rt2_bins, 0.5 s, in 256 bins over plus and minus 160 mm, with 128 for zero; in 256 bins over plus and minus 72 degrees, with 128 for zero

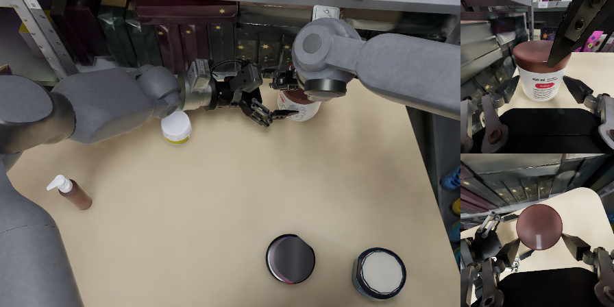R 579 -1 98, 34 1 -94, 5 -100 1, 85. L 593 18 50, 30 -90 -31, -95 -32 0, 87. Camera 97 78 928, 36 5 -93, 14 -99 0

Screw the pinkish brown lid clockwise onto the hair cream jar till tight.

0 127 129 128 128 128 127 0 128 128 128 128 128 128 24
